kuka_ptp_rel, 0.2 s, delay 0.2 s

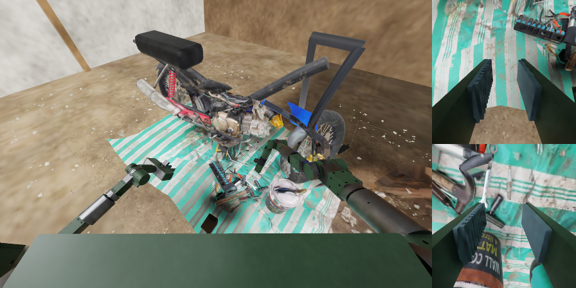R joints 152 -90 -100 6 10 55 -58, 674 -306 180, 1 -1 -100, 83 -56 2, 38. L joints -92 -72 124 -102 -15 58 2, 598 276 317, 48 -32 -82, -61 -79 -5, 26. Torso joints 391. Base. Camera 141 2 1106, 64 0 -77, 0 -100 0

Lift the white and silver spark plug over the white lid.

R: PTP_REL {A1 0.43, A2 -0.06, A3 -0.06, A4 0.17, A5 0.00, A6 0.26, A7 0.04}
R: GRIP(38.6)
L: PTP_REL {A1 -1.86, A2 0.51, A3 1.42, A4 -0.48, A5 -2.55, A6 2.15, A7 1.60}
SET_torso({t1 -13.6})
